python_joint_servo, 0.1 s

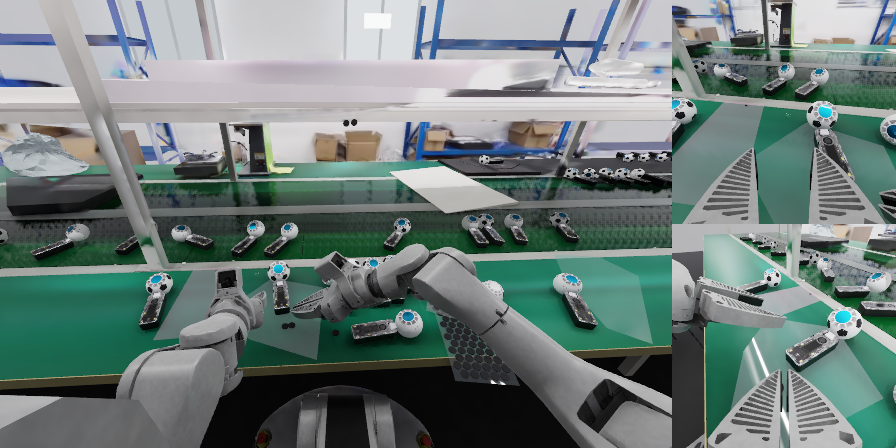R joints -64 -26 -37 -114 10 -54 40, 244 123 53, 28 74 -62, 93 -36 0, 7. L joints 108 -7 6 -145 -1 62 20, 257 253 78, 82 20 -53, 24 -97 0, 72. Base. Camera -242 23 573, 87 1 -49, 1 -100 0
right.servo_j([-1.124, -0.451, -0.639, -1.982, 0.172, -0.950, 0.692])
right.gripper.move(0.007)
left.servo_j([1.892, -0.130, 0.106, -2.537, -0.019, 1.088, 0.343])
left.gripper.move(0.072)
base.move(0.000, 0.000, 0.000)

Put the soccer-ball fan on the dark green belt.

right.gripper.move(0.010)
